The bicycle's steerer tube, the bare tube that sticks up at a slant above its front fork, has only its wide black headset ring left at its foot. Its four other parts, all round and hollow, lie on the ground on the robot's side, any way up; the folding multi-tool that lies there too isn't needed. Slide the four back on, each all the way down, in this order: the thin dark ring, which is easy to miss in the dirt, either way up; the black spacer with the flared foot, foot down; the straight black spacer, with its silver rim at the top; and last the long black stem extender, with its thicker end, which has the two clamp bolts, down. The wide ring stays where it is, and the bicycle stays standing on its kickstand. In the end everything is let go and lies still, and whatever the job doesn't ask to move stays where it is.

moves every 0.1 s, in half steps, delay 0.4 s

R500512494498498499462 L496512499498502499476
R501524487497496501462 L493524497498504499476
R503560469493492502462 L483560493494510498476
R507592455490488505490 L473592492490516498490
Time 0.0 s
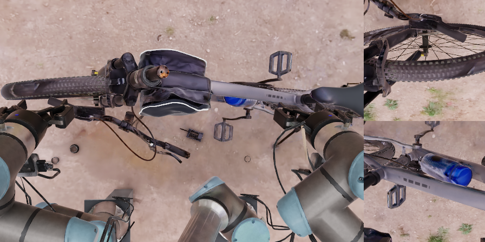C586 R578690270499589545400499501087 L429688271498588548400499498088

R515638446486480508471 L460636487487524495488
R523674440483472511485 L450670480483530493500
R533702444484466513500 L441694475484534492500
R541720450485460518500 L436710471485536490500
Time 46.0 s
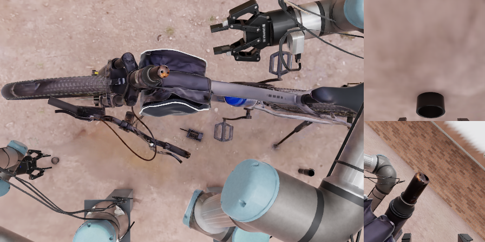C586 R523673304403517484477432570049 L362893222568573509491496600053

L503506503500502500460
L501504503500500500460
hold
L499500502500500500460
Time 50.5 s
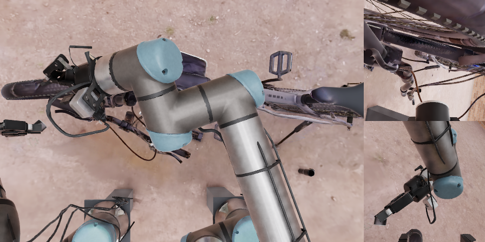C586 R434680275422561492448442563054 L404746258591541500541409513034

L577280534560526494490
L572300530555524496490
L558342523545518496490
L545378516535514499490
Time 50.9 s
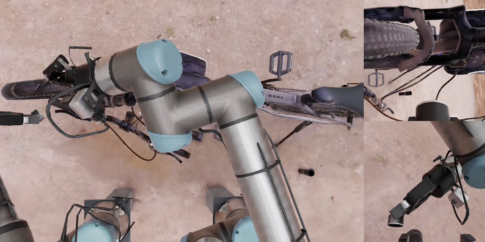C586 R434680275422562492448442563054 L413718263592539499538409483034

L529420509522508498490
L517452505513504499490
L510474502507502498490
L504486500
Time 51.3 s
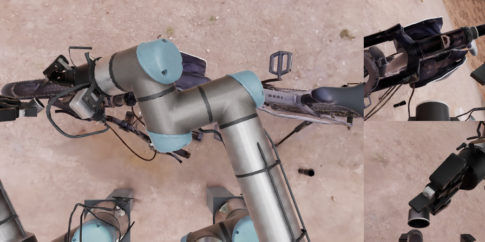C586 R435680275422562492448443563054 L422692268593537498533416457034

L503492499
L503494499
L503496499
hold
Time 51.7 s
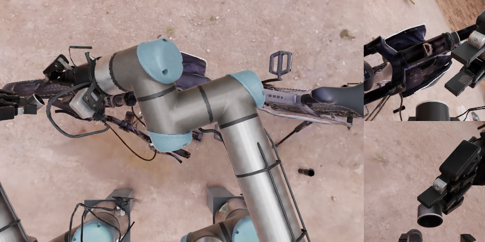C586 R435680275422561492448442563054 L424687268593537498532418453034

hold
hold
hold
hold
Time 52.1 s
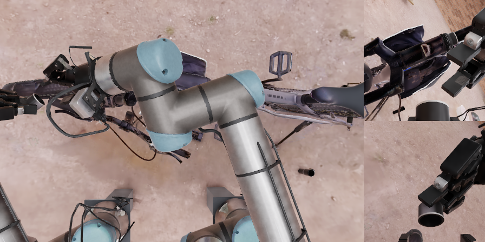C586 R435680275422561492448442563054 L424686268593536498531418452034

hold
R494504498
R489506496
R473518492502498501500
R458528486
R446538483
R438542482
R445538483
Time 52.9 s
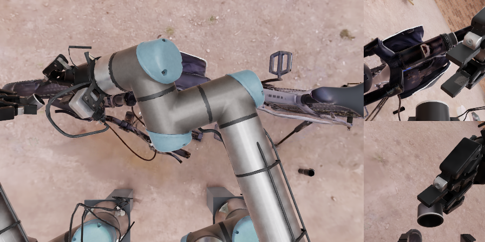C586 R434680275421561492448442563054 L424686268593537498531418452034

R454532486
R468522489
R481514493
R489510496500498500460
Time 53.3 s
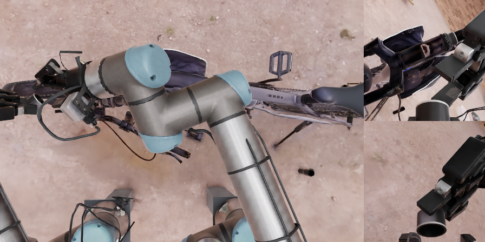C586 R428684274421561492448442562054 L424686268593537498531418452034

R494506498500498500460
R498504499500498500460
hold
R499502497500500500460
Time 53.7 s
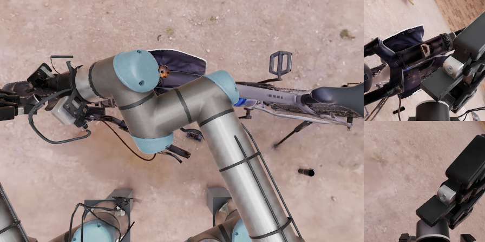C586 R424687272421561492448441562054 L424686268593537498531418452034

R498500499502500501464
R498500499500500500464
R498500499500500500464
hold
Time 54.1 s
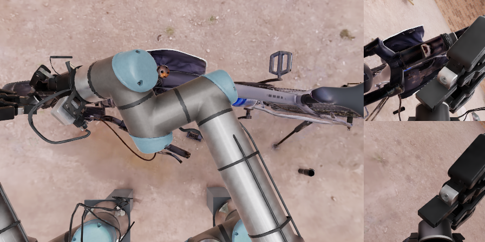C586 R424687272422561491447442562036 L424686268593537499531418452034

hold
hold
hold
hold
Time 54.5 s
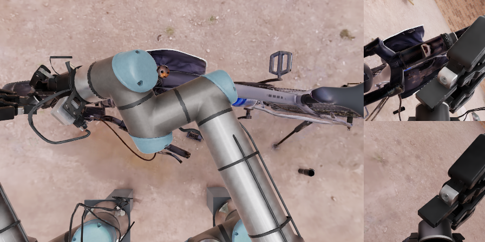C586 R424687272422561491448442562036 L424686268593537498531418452034

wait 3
L500498500500500500520
L500498500500500500520
L500498500500500500520
L500498500500500500520
L500498500500500500518
hold
hold
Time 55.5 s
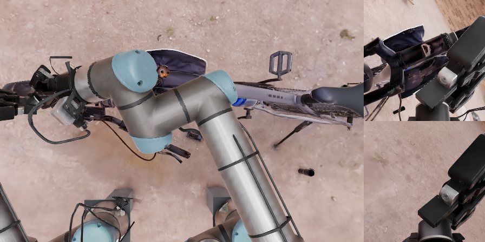C586 R423688272422561491447442562036 L424687268593537498531418452036

hold
hold
hold
hold
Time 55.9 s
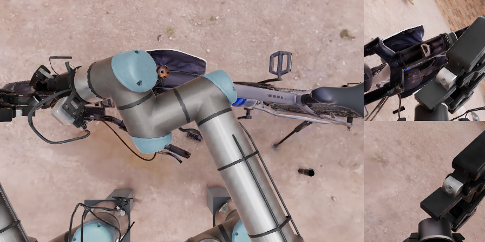C586 R423688272422561491447442562036 L424686268593537498531418452054

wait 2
R512498507502500501490 L491496501
R523496513504500500490 L482492502
R558480523519500497490 L459484501
R587466530533502492490 L439476502
R625442527560502485490 L435476501
R651422520582504476490 L440478500
R670404515600504470490 L457484500
R682392511612504466490 L472490500
R688384509616506462490 L485494500
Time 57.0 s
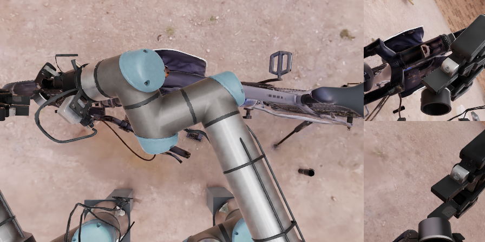C586 R430685275423563497447437556036 L419684269593537498531418452054

R691380506617508458490 L492498499
R695380505617510453490 L496498499
R695382505616512451490
R701396514612514445490
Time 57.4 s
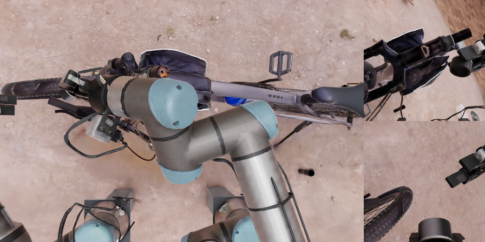C586 R448675277429567522440427532036 L415682269593537498531418452054

R704412522609518442490
R686450530595520443490
R667484535584520445490
R619514529560516457490
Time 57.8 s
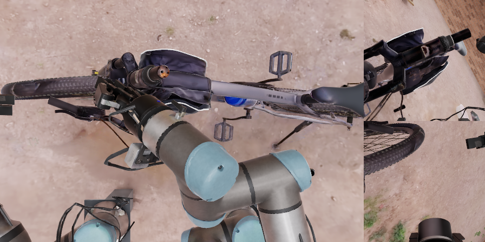C586 R471660278442560556427431498036 L414682268593537498531418452054

R579532524540512468490
R545532516523508481490
R524524509513504490490
R513516505507502494490
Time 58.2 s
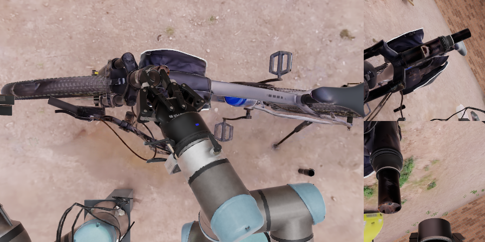C586 R493653281459542581413454480036 L414682268593537498531418452054

R507508503
R504506501
R502504501
hold
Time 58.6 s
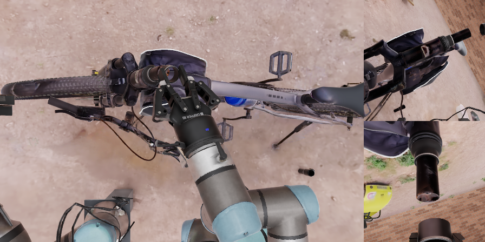C586 R500656284466535587408466478036 L414682268593537498531418452054

hold
hold
hold
hold
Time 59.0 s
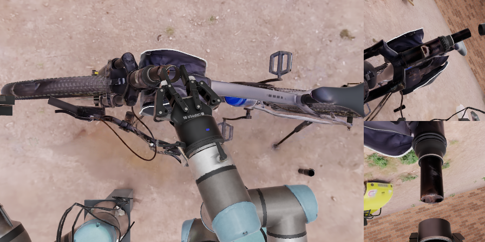C586 R501656284467534588408467478036 L414682268593537498531418452054

R498504499
R496510500
R493514502
R492518503
R492522505
R492524505
R492524505
R492524505
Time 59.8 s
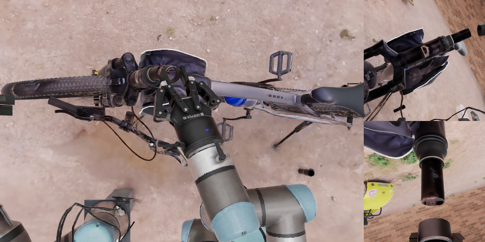C586 R500657284467534588408468478036 L414682268593537498531418452055

R492522503
R492522503
R492518503
R494516504
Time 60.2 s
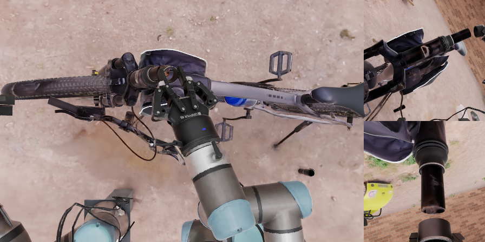C586 R499660284467534588408468478036 L414682268593537498531418452054

R495512507
R495510507
R497506507
R497504507
